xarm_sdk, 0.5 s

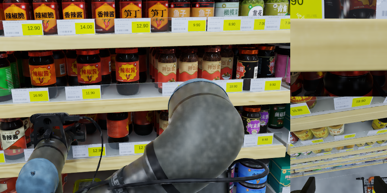R 371 -458 -124, 49 1 -87, -1 -100 -2, 88. L 424 777 -85, 100 9 2, 9 -100 1, 67. Camera -376 527 236, 96 2 -29, 2 -100 -1
right.set_servo_cartesian([371.3, -458.2, -123.5, -178.9, -29.0, -0.9])
right.set_gripper_position(850)
left.set_servo_cartesian([423.5, 776.9, -85.1, 22.2, -88.7, 162.7])
left.set_gripper_position(653)

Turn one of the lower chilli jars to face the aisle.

left.set_servo_cartesian([423.4, 777.4, -84.1, 23.9, -88.8, 185.2])
left.set_gripper_position(519)
